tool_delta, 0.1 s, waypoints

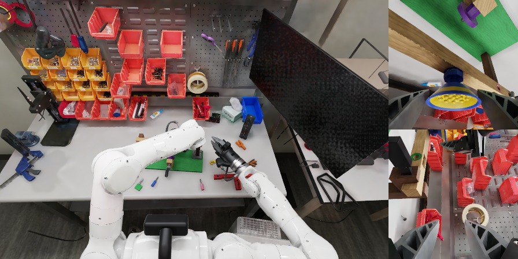R 129 825 591, -62 0 79, 3 -100 2, 31. L -104 839 615, -40 77 50, -77 1 -64, 57. Camera 1046, 3 78 62, 100 -3 0

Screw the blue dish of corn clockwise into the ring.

R500500500500500500499 L499500500516500519497
